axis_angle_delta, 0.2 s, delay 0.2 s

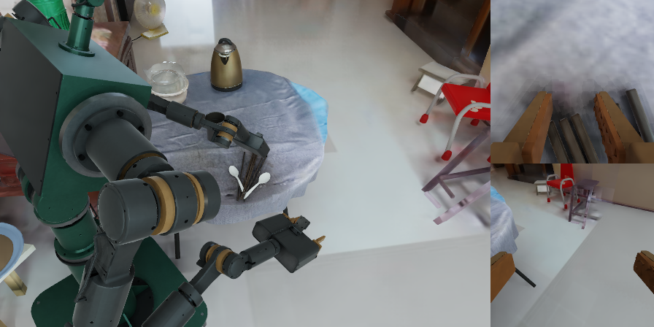R 357 -423 158, 93 0 -37, -1 -100 -3, 72. L 571 12 16, 52 11 -85, 21 -98 0, 24. Camera -140 -733 926, 48 55 -69, 75 -66 0

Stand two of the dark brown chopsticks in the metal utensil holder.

right rotation: -0.83 0.48 0.28 0.1
left position: -1.1 -0.9 -0.1; rotation: -0.41 0.71 0.57 0.3; gripper: 2.3
